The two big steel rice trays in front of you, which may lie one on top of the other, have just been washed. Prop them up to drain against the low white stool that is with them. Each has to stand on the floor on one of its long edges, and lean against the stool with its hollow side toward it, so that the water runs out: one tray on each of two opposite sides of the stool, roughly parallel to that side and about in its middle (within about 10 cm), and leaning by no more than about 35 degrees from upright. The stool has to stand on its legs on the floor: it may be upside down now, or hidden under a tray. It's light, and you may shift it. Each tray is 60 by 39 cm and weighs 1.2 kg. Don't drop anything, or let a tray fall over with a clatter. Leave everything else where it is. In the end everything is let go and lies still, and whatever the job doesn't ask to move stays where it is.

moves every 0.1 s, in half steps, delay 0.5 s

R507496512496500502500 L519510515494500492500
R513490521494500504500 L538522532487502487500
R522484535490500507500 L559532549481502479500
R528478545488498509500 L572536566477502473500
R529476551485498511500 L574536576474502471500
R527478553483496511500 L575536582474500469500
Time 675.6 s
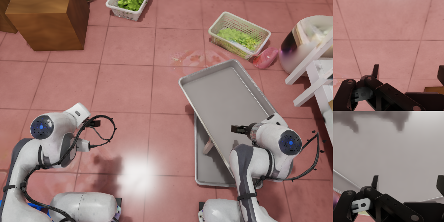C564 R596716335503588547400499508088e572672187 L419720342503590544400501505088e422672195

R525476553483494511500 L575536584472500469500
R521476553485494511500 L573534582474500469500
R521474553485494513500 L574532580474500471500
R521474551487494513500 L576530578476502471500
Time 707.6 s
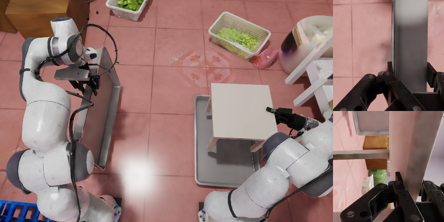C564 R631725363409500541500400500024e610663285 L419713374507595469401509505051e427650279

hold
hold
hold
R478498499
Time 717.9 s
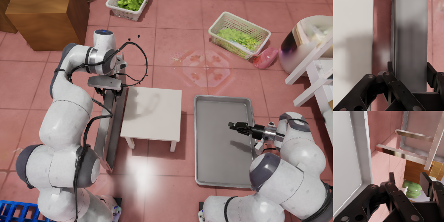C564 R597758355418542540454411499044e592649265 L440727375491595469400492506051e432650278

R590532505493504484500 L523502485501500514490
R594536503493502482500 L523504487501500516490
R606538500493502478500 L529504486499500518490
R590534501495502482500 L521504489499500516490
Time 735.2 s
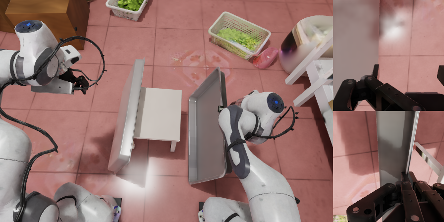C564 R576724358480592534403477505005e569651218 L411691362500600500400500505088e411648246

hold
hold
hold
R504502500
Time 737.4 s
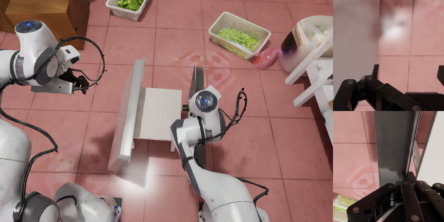C564 R542719359510592538400508505005e558654217 L411691362500600500400500505088e411648246

R456516510489504479495
R464514510489504481495
R472514509489504483495
R476512509489504483495
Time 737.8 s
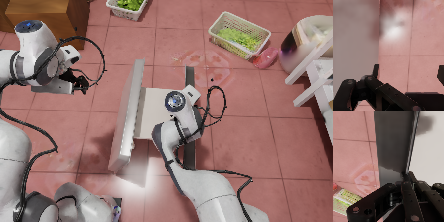C564 R529720360522590537403522505005e554653222 L411691362500600500400500505088e411648246

R480512509489504485495
R486510509489504487495
R492508508489504487495
R496508508491504488495
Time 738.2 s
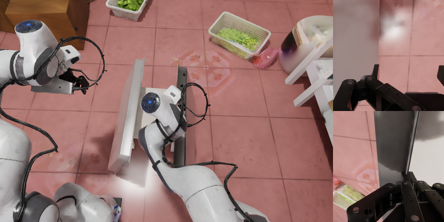C564 R519723360532588536405532505005e551652228 L411691362500600500400500505088e411648246

R498508508491504488495
R500506508491504490495
R503506510491504490495
R507504510491504490495
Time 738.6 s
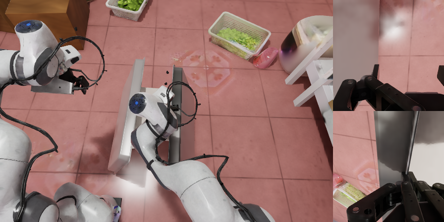C564 R514724361537586536408538505005e550652233 L411691362500600500400500505088e411648246

R513502509492504492495
R519500509492504494495
R523498509494504496495
R523498509494504496495
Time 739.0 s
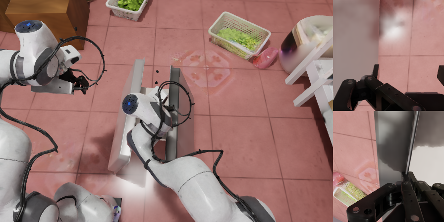C564 R511726361540585535409541505005e549651237 L411691362500600500400500505088e411648246

R523498509494504496495
R523498509494504496495
R523498509494504496495
R523498509494504496495
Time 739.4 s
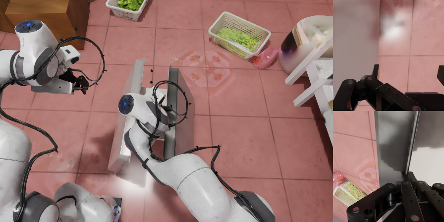C564 R509726361542584535410543504005e549651240 L411691362500600500400500505088e411648246

R523498509494504496495
R523498509494504496495
R523498509494504496495
R523498509494504496495
R523498509494504496495
R512498507494504496495
R504500506494504494495
R498500504494504494495
R494498504494504494495
R498496504494504496495
R500494504494504498495
R502492506494504500539
R502490506494502502539
R502490506496502502539
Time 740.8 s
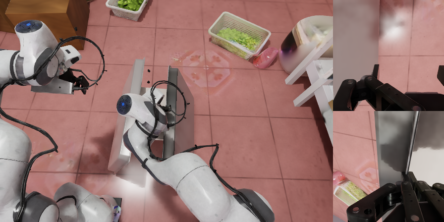C564 R508727361543583535410544505005e549651241 L411691362500600500400500505088e411648246

R505488510496502502527
R501486516498502504515
R497484518
R495482518
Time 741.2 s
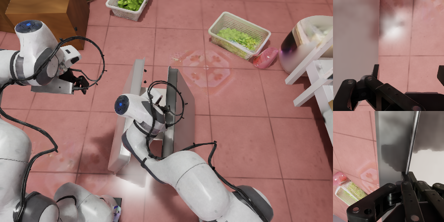C564 R507727360545583534411546505011e549651243 L411691362500600500400500505088e411648246

R495486512
R496490506
R500494502
hold
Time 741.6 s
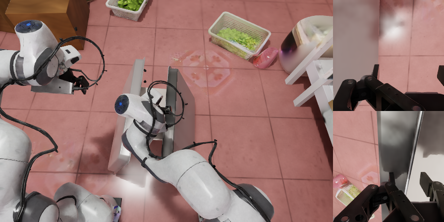C564 R509728359546583531412547505044e550650244 L411691362500600500400500505088e411648246

R502498498
R502498498
R493478490
R483458483
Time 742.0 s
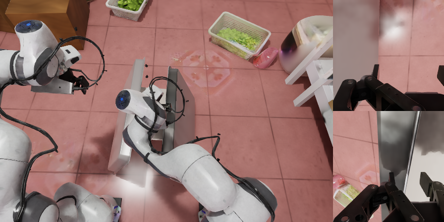C564 R508726361543585531410544504044e553650247 L411691362500600500400500505088e411648246

R482420471502500502500
R486388459502500506500
R520394459501500512500
R550408463499500516500
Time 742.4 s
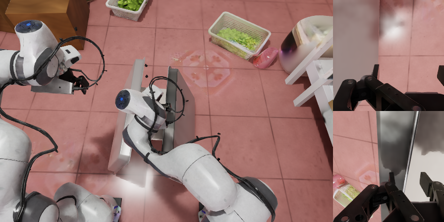C564 R507726361543585531410544504044e553649248 L411691362500600500400500505088e411648246

R578428468501498516500
R571454474501498512500
R577468474501498512540
R579476474501496514540
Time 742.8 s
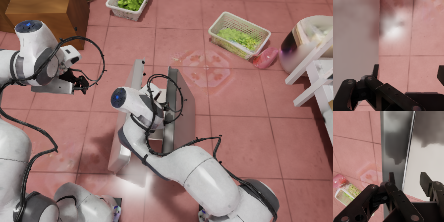C564 R505717358542586530410542505044e554649245 L411691362500600500400500505088e411648246

R589476473501496518540
R573482478503494516531
R573480478505494518519
R573480478505494520507
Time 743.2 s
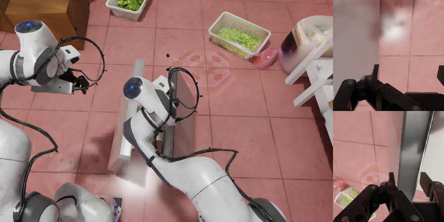C564 R513705355535589528406535506044e556650235 L411691362500600500400500505088e411648246

R581476476503494522500
R567480480505494518500
R567480478505494518500
R567480476503494520500
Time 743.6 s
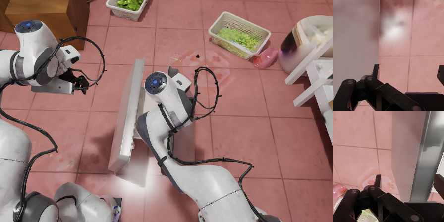C564 R525701353529592526404528506085e558651227 L411691362500600500400500505088e411648246

R573478474503494522500
R561482475503494520500
R553484473503494518500
R541488474503494516500
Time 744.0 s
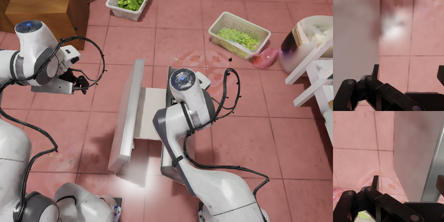C564 R536697351521595525402520506088e560652222 L411691362500600500400500505088e411648246

R535490474501494514500
R531492476501494512500
R523494479503494512500
R515496479503494510500
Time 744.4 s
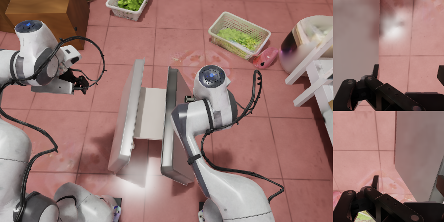C564 R547693350513596525401511507088e563653218 L411691362500600500400500505088e411648246

R511496479503494510500
R509496479503494510500
R509496481503494510500
R509496481505492510500
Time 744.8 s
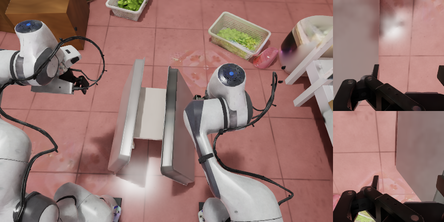C564 R554690349508597524400507507088e564653216 L411691362500600500400500505088e411648246

R505496482504492508500
R499498482504492506500
R493500482504494506500
R491502484504494506500
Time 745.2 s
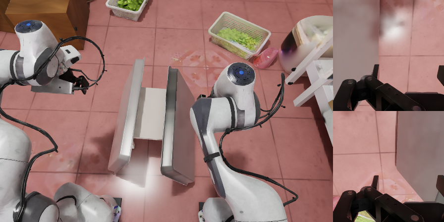C564 R557690348506597524400504508088e565653216 L411691362500600500400500505088e411648246

R491502484504494506500
R491504484504494506500
R495504486504494504500
R499502490
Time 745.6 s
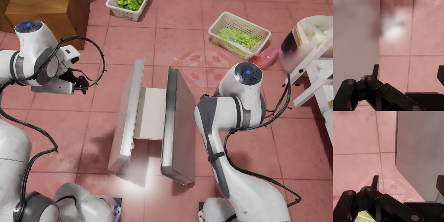C564 R559689348504597524400502508088e565653215 L411691362500600500400500505088e411648246

R504502498
R504500504
R505500510
R503500510
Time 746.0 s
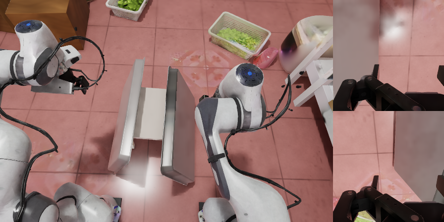C564 R558689347502597524400500506088e565654214 L411691362500600500400500505088e411648246

R500500508
R498500506
R496500506
R496500504
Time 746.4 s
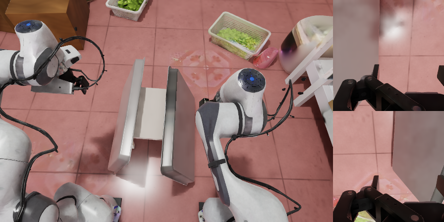C564 R558689345501597525400500504088e565655212 L411691362500600500400500505088e411648246

R496500504
R496500504
R496500504
R498500504
R500500504
R500500504
R500500504
R500498504
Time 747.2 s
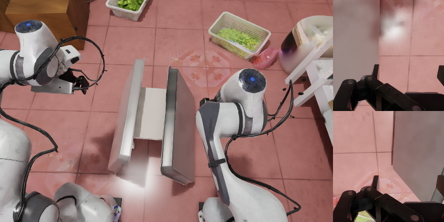C564 R558689345501596526400500504088e564655212 L411691362500600500400500505088e411648246

R498498504
R498496504
R498496502
R498496502
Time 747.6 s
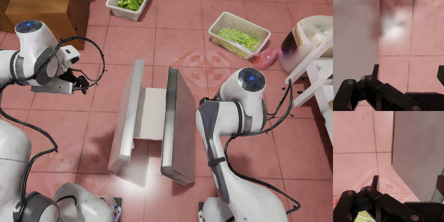C564 R558689346501597526400500504088e564655212 L411691362500600500400500505088e411648246

done
